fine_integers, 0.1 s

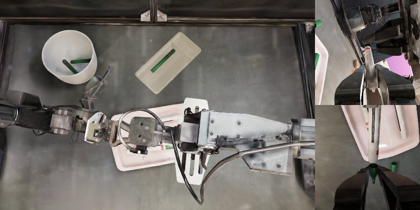R 55 -76 131, 0 2 -100, 99 -13 0, 8. L 68 17 127, -16 -99 2, -24 6 97, 13. Camera -3 -5 703, 25 -1 -97, 1 -100 1
5541,-7615,13072,-23484,-20683,-239,790,6794,1700,12742,15148,-3102,698,1259

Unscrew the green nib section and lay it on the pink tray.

5635,-7638,13262,-23506,-20599,-294,0,6685,1665,12649,15181,-3174,738,0
